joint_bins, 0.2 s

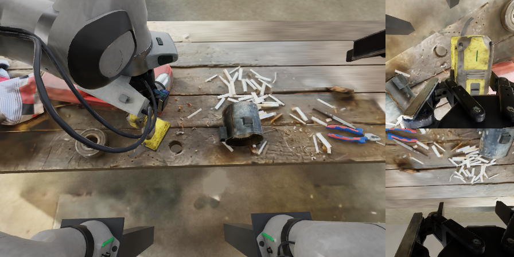R joints -3 -64 -8 -158 -5 126 -5, 350 -365 417, 51 -2 -86, 2 100 -1, 88. L joints -17 -21 -12 -146 -4 124 1, 352 110 236, -3 3 -100, 45 89 2, 58. Camera 73 -3 698, 41 -3 -91, -3 -100 2

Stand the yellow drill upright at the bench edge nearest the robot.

128 128 128 128 128 128 128 255 128 124 132 114 128 138 132 49
